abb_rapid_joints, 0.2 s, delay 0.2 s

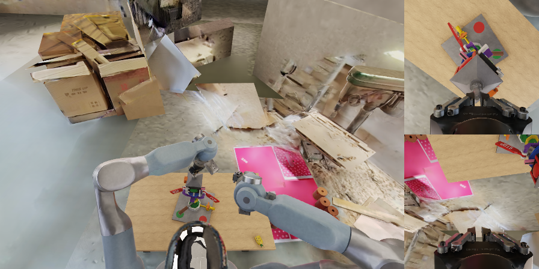R joints -62 -43 74 131 5 10 -68, 420 -204 900, 70 -15 -70, 19 98 -2, 12. L joints 107 81 -91 -85 -29 12 79, 500 12 759, 19 16 -97, -63 78 0, 11. Camera -59 1 1676, 68 -3 -74, -1 -100 2
T_ROB_R: MoveAbsJ [-62.3,-43.5,73.8,131.2,5.1,10.4,-68.4], vmax, fine, tool0;
T_ROB_R: g_MoveTo 12.1;
T_ROB_L: MoveAbsJ [107.4,80.5,-90.6,-84.9,-29.0,12.3,78.9], vmax, fine, tool0;
T_ROB_L: g_MoveTo 11.0;

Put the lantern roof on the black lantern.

T_ROB_R: g_MoveTo 12.4;
T_ROB_L: MoveAbsJ [107.4,80.5,-90.2,-84.6,-29.1,12.2,79.0], vmax, fine, tool0;
T_ROB_L: g_MoveTo 23.3;
